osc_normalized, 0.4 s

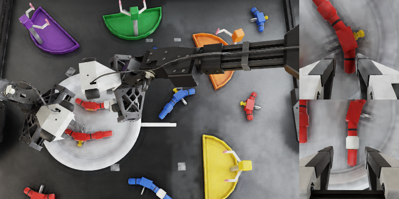R 55 96 59, -8 47 -88, 99 17 0, 38. L -15 196 29, -22 -43 -88, -87 48 -2, 23. Camera -160 2 802, 28 0 -96, 0 -100 0

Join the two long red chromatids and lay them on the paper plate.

[0.000, 0.000, 0.000, 0.000, 0.000, 0.000, -0.18, -0.001, -0.004, -0.033, 0.000, 0.000, 0.000, 0.30]
